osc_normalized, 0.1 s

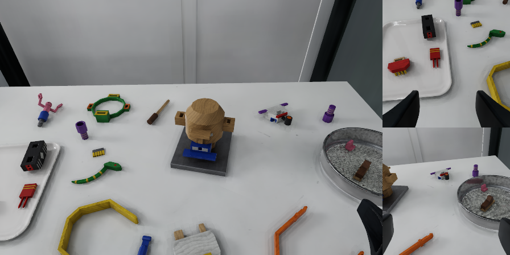R 176 -293 172, 97 1 -25, -3 -99 -13, 100. L 176 298 125, 83 4 -56, 1 -100 -6, 56. Camera -2 -21 470, 76 1 -65, 0 -100 -1

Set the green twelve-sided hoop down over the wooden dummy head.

[0.000, 0.000, 0.000, 0.000, 0.000, 0.000, -1.00, 0.065, -0.017, 0.012, -0.012, 0.086, -0.010, -0.02]
